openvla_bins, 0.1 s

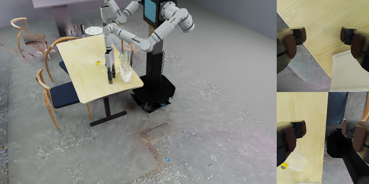R -323 -700 2278, 1 74 67, 89 -32 33, 101. L -235 -111 1801, 3 85 53, 14 -53 84, 102. Camera 1186, 0 -74 -67

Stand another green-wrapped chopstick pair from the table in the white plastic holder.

128 128 128 128 128 128 255 128 131 131 128 128 128 253
